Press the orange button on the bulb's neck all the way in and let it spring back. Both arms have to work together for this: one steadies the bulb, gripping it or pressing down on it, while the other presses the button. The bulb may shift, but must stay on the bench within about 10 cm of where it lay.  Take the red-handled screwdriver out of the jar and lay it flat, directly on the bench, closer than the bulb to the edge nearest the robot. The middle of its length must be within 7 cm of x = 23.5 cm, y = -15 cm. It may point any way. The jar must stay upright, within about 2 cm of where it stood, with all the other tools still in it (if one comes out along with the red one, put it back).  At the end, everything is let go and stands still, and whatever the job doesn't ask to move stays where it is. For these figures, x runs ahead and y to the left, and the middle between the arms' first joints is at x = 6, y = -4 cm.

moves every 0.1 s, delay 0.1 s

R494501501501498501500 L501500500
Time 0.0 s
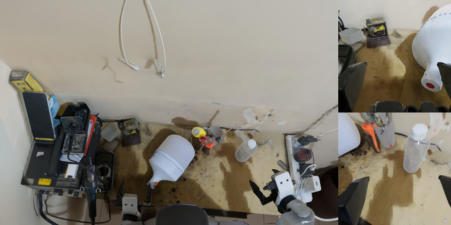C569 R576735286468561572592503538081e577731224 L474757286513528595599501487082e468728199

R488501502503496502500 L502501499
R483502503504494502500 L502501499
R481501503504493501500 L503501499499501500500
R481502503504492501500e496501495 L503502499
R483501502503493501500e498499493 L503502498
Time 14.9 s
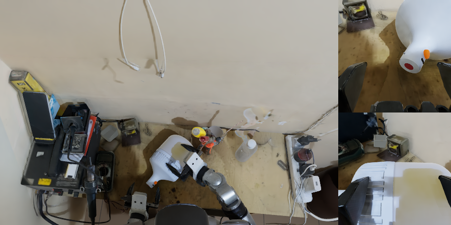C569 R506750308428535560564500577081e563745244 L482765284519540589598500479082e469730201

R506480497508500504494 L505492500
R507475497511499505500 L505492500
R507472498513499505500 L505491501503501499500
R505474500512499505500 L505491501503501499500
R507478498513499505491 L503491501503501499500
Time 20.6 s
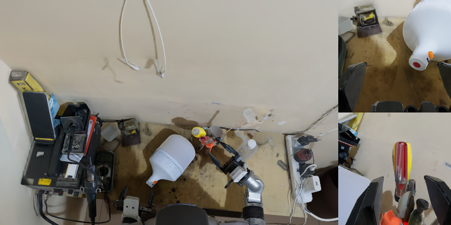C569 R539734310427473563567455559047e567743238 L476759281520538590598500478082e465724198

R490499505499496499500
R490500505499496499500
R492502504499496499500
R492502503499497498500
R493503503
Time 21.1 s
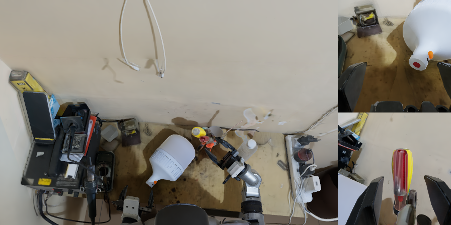C569 R536732313424472559564454562047e567743242 L476759281520538590598500478082e465724198

R493502503
R492501503
R493501503
R493501503
R493501502
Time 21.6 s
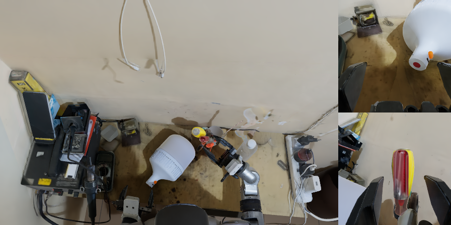C569 R534732314424473559564455562047e566743243 L476759281520538590598500478082e465724198

R493502502
R494502502
R494501502
R494502502
R493501502
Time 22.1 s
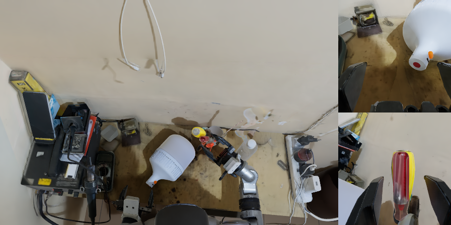C569 R533731315424473559564455562047e566743244 L476759281520538590598500478082e465724198

R493501502
R493501502
R494502502
R494501502
R494502501
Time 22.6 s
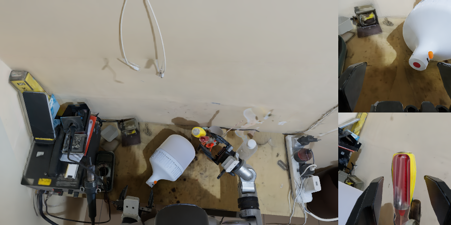C569 R531731316424473559564455562047e566744245 L476759281520538590598500478082e465724198

R495502500
R496502500
R497502500
R497503500
R497503500
R498502500
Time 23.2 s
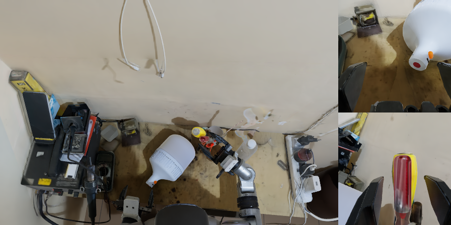C569 R531731316424473559564455562047e565744245 L476759281520538590598500478082e465724198

R499502500
hold
hold
hold
hold
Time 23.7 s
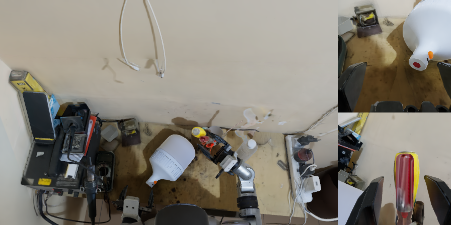C569 R530731316423474558563455563047e565744245 L476759281520538590598500478082e465724198

hold
R500500500500499500460
R500500500500499500460
R500500500500500500467
R501500500500500501483
R501499500500500501484
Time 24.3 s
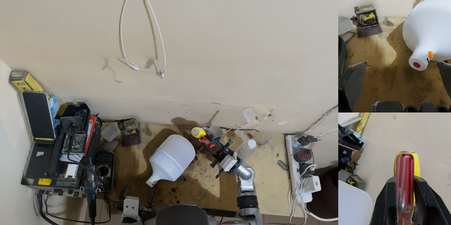C569 R530731316423474558562454563018e565744246 L476759281520538590598500478082e465724198

R501500500500500501484
R498494498
R496489496
R494484494
R493483494
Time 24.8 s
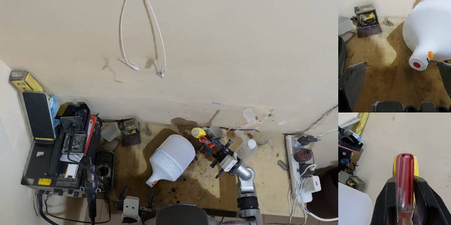C569 R530730316423474558563455563018e566743245 L476759281520538590598500478082e465724198

R494486495
R494486495
R494486494
R493484494500499499490
R493483494
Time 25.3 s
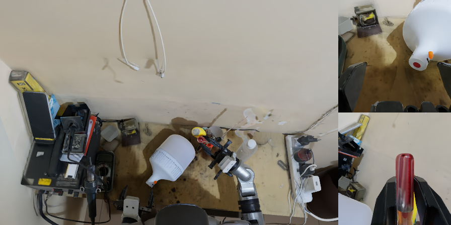C569 R527724314423474558563455563018e567743243 L476759281520538590598500478082e465724198

R493482493
R494483494500499501490
R494483494499496500490
R494483494498494499490
R494482493498493498490
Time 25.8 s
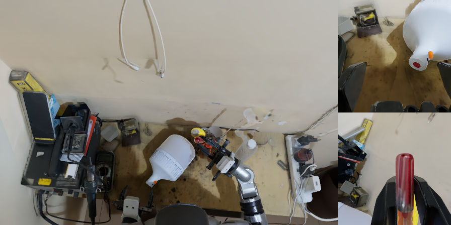C569 R524718312421477556560455566018e570741243 L476759281520538590598500478082e465724198

R494482493498493498490
R494482493498493498490
R496485494498494499490
R496485494498494499490
R496484495497493499490
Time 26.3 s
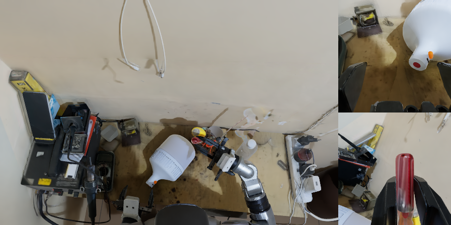C569 R521712309414482548551455573018e574737246 L476759281520538590598500478082e465724198

R495482494497492498490
R495483494497492498490
R495483493497492498490
R498488496498495499490
R498487496498495499490
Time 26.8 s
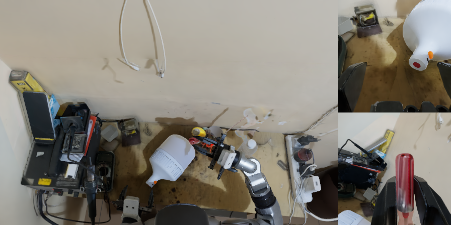C569 R519706307409487539540457581018e578733252 L476759281520538590598500478082e465724198

R497486496498494499490
R496483495498493498490e502490515
R496483495498493498490
R497483495497493498490
R499488497498496498490
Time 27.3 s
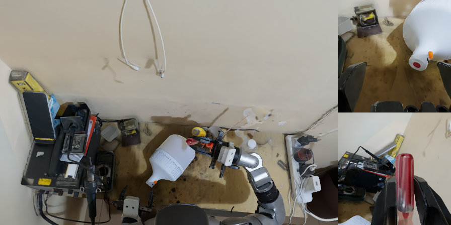C569 R516700304405491529530460586018e579729257 L476759281520538590598500478082e465724198

R499488498498496499490
R499486498498495499490
R498482497497493498490
R500488499497496499490
R501494502
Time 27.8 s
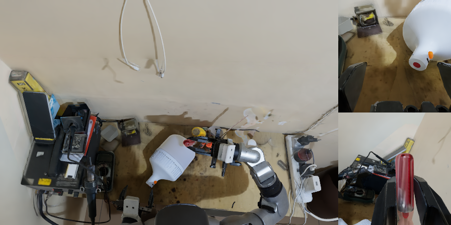C569 R514694302402496519519462591018e580724262 L476759281520538590598500478082e465724198

R502497503
R503497503
R503496503
R503496503
R502496502
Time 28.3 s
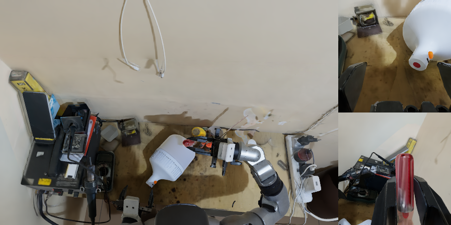C569 R514694302402496518518463591018e580723263 L476759281520538590598500478082e465724198

R502497501
R501498501
hold
hold
hold
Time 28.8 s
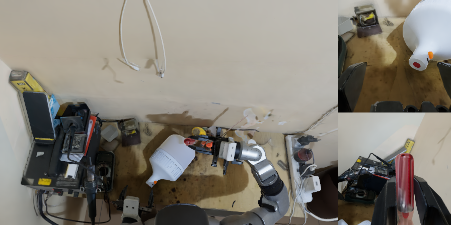C569 R514694302402495519520463591018e580722264 L476759281520538590598500478082e465724198

hold
R495503498499499497490
R489505496498498493490
R485508494497497491490
R487508494497497493490
R488509495496497493490
R486509494496497492490
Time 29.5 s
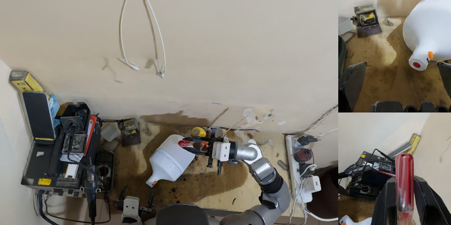C569 R510695301401504516514463592018e580719267 L476759281520538590598500478082e465724198

R484510494496497490490
R484512493496497490490
R486511495496498490490
R487511495495498490490
R487511495495497490490
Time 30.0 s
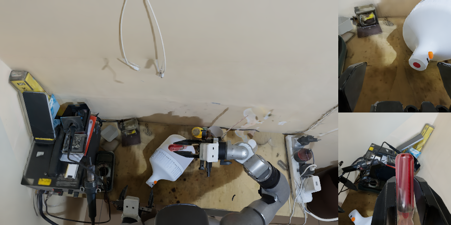C569 R504697299402517512506465594018e579714271 L476759281520538590598500478082e465724198

R486513494495497490490
R485513494495497490490
R487511495496498491490
R491514495496499491490
R494517496495500491490
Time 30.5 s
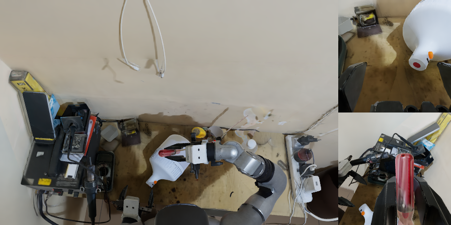C569 R498700296405530507497469595018e575709277 L476759281520538590598500478082e465724198

R495519494495500490490
R495518493496499489490
R496516494497499491490
R499516495497500492490
R502517495497501493490
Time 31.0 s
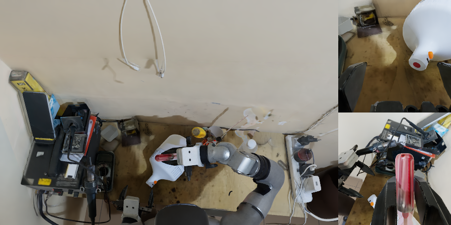C569 R496707294410543504493475597018e573706279 L476759281520538590598500478082e465724198

R504518495498501493490
R505518495498501493490
R506518496498502493490
R506518496498502493490
R506518495498502493490e500506499
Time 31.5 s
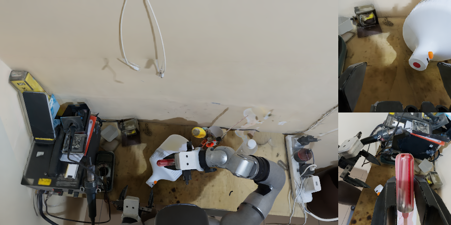C569 R498714292414552504492479597018e574707279 L476759281520538590598500478082e465724198

R504514496498501495490e499506500
R504513497498501496490
R505513498499502496490
R507516497499502495490
R507517496499502494490
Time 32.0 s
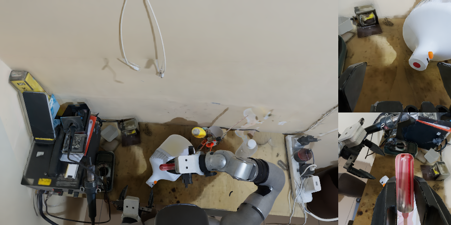C569 R500720290418558504493482598018e574708278 L476759281520538590598500478082e465724198

R507518496498502494490
R507518496498502494490
R507518496498502494490
R507518495498501494490
R505513497498501495490
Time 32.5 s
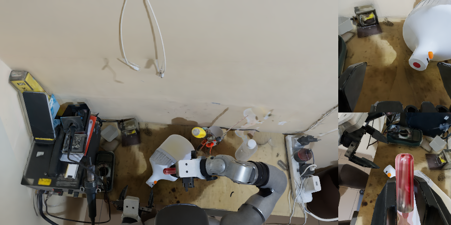C569 R503726288423564505494485599018e576709277 L476759281520538590598500478082e465724198

R505513497498501495490
R506514497499502495490
R506517495498502494490
R507518495498502494490
R507518495498501494490e504498496
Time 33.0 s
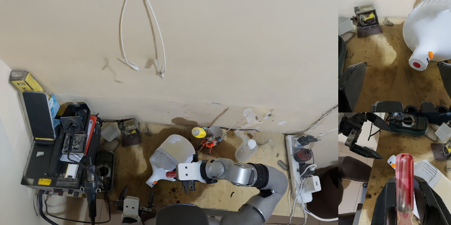C569 R505732286428570505495487599018e576710276 L476759281520538590598500478082e465724198

R507518495498501494490e505497495
R507518495498501494490
R505517493498501495490
R505512496499501496490
R505513496498501496490
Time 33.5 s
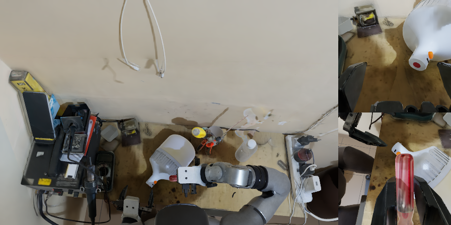C569 R508739284435575505496490599018e577710274 L476759281520538590598500478082e465724198

R506515496498501495490
R507518495498502494490
R507518495499501494490e501499499
R507518495498501494490e501498499
R506518494498501494490
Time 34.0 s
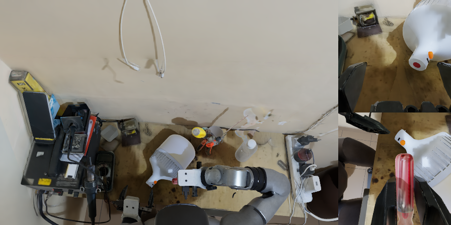C569 R511744283440580505498492600018e578711274 L476759281520538590598500478082e465724198

R505517494498501495490
R506518494498501494490
R505514495498500496490
R504514496499500496490
R504516498499501496490e500501500
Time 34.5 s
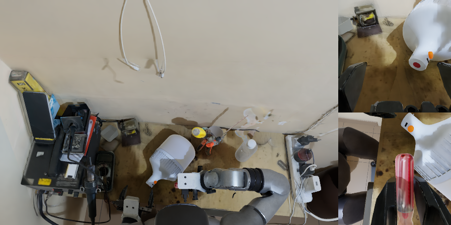C569 R513751281445584503499496600018e577712274 L476759281520538590598500478082e464724198

R504518497499500495490e498501501
R504519497499501495490
R503519498500501495490
R504519498499501495490
R505520498499501495490
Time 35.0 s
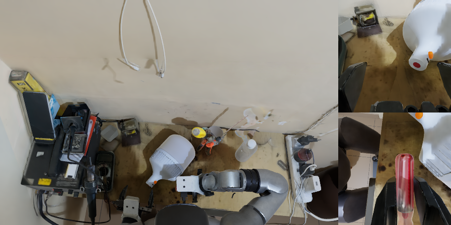C569 R514757279450587502499497600018e577714274 L476759281520538590598500478082e464724198

R505520498499501495490
R503514499500500496490
R502513500500500496490e498500502
R502515499500500497490e497501502
R501519498499499497490
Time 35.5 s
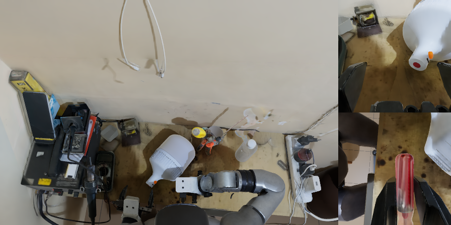C569 R515764279456590501500499600018e575716274 L476759281520538590598500478082e464724198

R501520498499499497490
R501520498500499496490
R501519498499500496490
R501519498499500496490
R502517499500500496490
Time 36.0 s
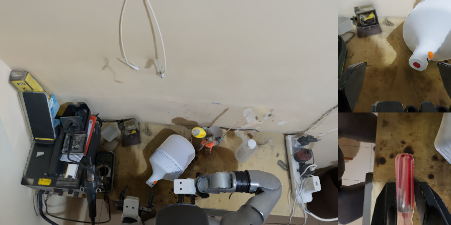C569 R516771278459591500500501600018e573719275 L476759281520538590598500478082e464724198

R501517498500499497490
R501518498
R501519498500499498490
R500514497
R499514497
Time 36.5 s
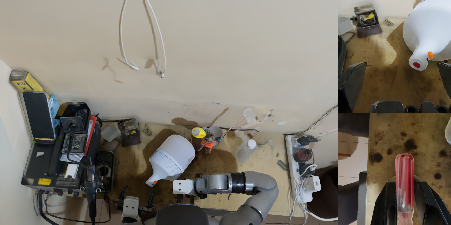C569 R516778279463593500501501600018e572722274 L476759281520538590598500478082e464724198

R500515498
R500512498500499499515
R499507498500498499515
R499503497500498500512
R500502497
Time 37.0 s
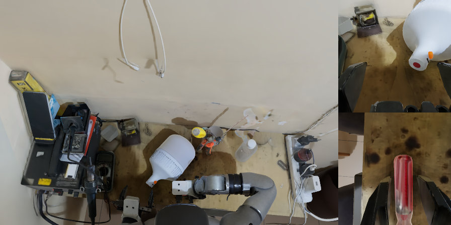C569 R516782279464593499501501600031e571723274 L476759281520538590598500478082e464724198

R500501497
R500501497
R500501497
R501495497499499500518
R501489497499500499518
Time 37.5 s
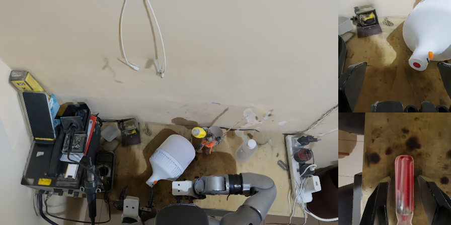C569 R516782279464593500500500600034e571723274 L476759281520538590598500478082e464724198

R501485498499500500511
R500481500500500501522
R502481501500500501521
R503481500500500501512
R504481500
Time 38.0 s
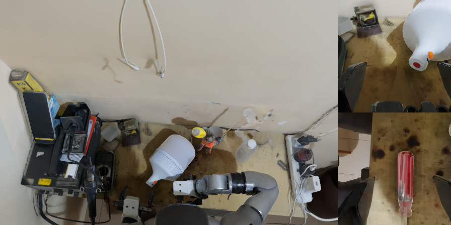C569 R518776278465594499500501600068e572721275 L476759281520538590598500478082e464724198

R504481500
R502485501
R502486501500500501513
R503485501500500501513
R505482500500500501508
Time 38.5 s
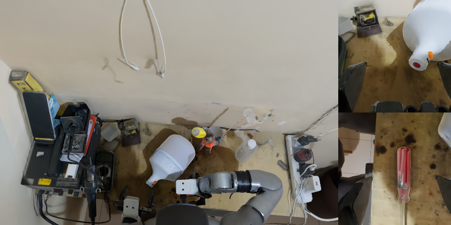C569 R520770278464593500500500600080e575717275 L476759281520538590598500478082e464724198

R503485500
R501491500
R499495500e500493503
R499497500e500494503
R499498499
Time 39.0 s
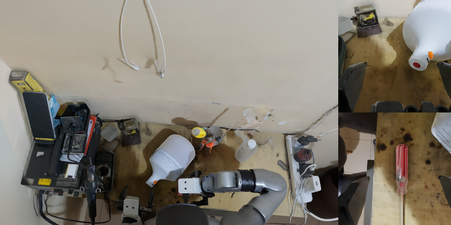C569 R521766278464593500499500600081e576714275 L476759281520538590598500478082e464724198

hold
hold
hold
hold
hold
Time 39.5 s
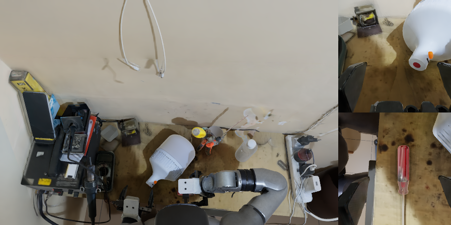C569 R521766278464593499499501600081e576713275 L476759281520538590598500478082e464724198

hold
hold
hold
hold
hold
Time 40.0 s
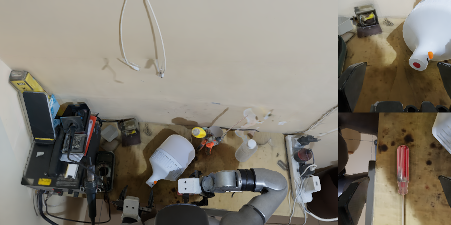C569 R521766278464593499499501600081e576713275 L476759281520538590598500478082e464724198

hold
hold
hold
hold
hold
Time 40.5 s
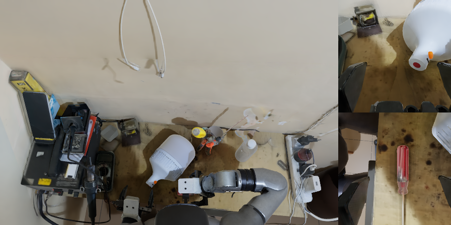C569 R521766278464593499500501600081e576713275 L476759281520538590598500478082e464724198

hold
hold
hold
hold
hold
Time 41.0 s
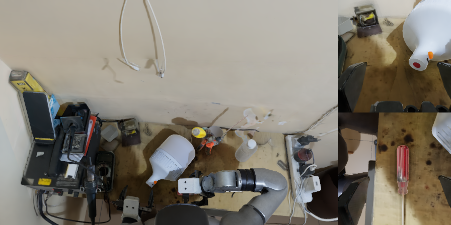C569 R521766278464593499500501600081e576713275 L476759281520538590598500478082e464724198

done
